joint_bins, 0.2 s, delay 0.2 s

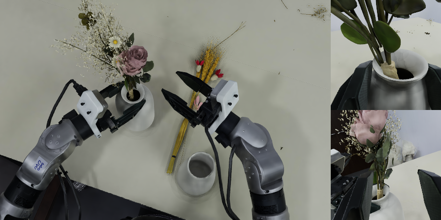R joints -59 -18 14 6 51 33 31, 349 77 232, 31 94 13, 93 -28 -23, 41. L joints -11 53 8 -22 -54 18 -18, 332 151 166, 82 -57 -5, -57 -82 1, 46. Camera 89 5 926, 29 10 -95, 32 -95 0

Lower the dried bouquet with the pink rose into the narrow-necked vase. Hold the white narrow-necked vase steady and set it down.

125 126 125 123 135 148 107 129 150 125 146 132 127 119 120 1
